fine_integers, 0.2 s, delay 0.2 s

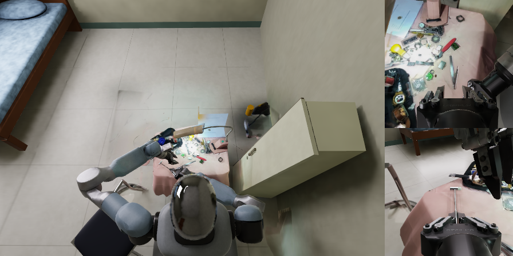R 427 168 14, 46 68 -57, 83 -56 0, 7. L 455 110 119, 12 -42 -90, -96 -26 0, 40. Camera -83 -2 1435, 52 0 -85, -2 -100 -1
42733,16797,1409,-21711,-11438,-11354,687,45530,11000,11947,22487,-17154,5109,4040

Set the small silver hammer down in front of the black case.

42864,16886,1025,-21721,-11492,-11293,2598,45209,11694,13151,23786,-15844,5496,4150
